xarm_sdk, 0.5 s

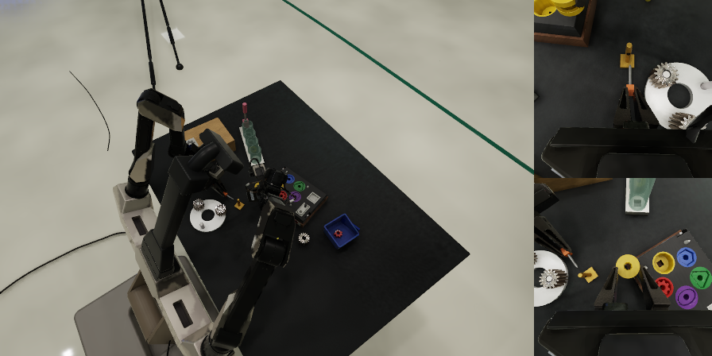R 345 25 84, 22 67 -71, 95 -30 0, 37. L 229 112 41, 25 -72 -65, -94 -34 1, 11. Camera 47 -473 1038, 30 46 -84, 83 -56 -1
right.set_servo_cartesian([344.6, 25.2, 84.0, 179.7, -44.4, 72.5])
right.set_gripper_position(313)
left.set_servo_cartesian([229.4, 111.6, 41.0, 178.9, -49.6, -69.5])
left.set_gripper_position(95)

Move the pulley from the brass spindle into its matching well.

right.set_servo_cartesian([412.4, 15.2, 79.6, 179.3, -44.6, 80.5])
right.set_gripper_position(222)
left.set_servo_cartesian([230.1, 111.2, 40.7, 178.8, -49.7, -69.3])
left.set_gripper_position(0)
